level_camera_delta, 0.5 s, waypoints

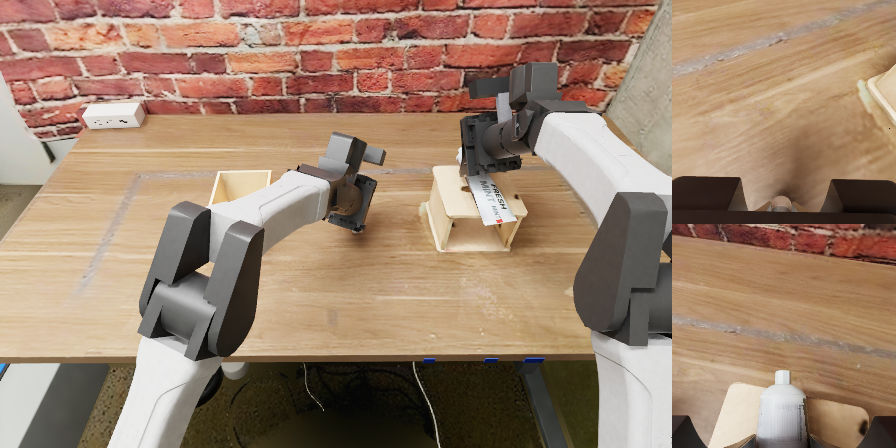R 260 480 603, -17 67 72, 98 1 22, 42. L 35 584 562, 32 72 62, 90 -3 -43, 16. Camera 608, 0 72 70, 100 0 0

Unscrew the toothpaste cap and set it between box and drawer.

R508509492494505498525 L503522504501499502484
